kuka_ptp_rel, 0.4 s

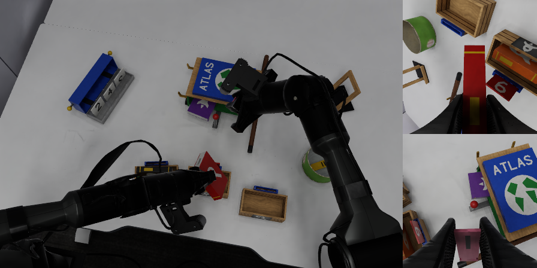R joints 24 107 -101 23 62 -52, 399 -40 252, 25 52 -82, 93 -36 6, 19. L joints -56 84 -53 17 23 90, 236 -2 182, 43 -49 -76, -22 76 -61, 20. Camera 30 -37 944, 38 7 -92, 19 -98 0

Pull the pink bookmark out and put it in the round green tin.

R: PTP_REL {A1 -4.91, A2 1.07, A3 2.43, A4 -3.10, A5 0.86, A6 -7.81}
R: GRIP(0.4)
L: PTP_REL {A1 0.00, A2 2.92, A3 -3.95, A4 -5.73, A5 1.95, A6 -5.05}
L: GRIP(0.0)
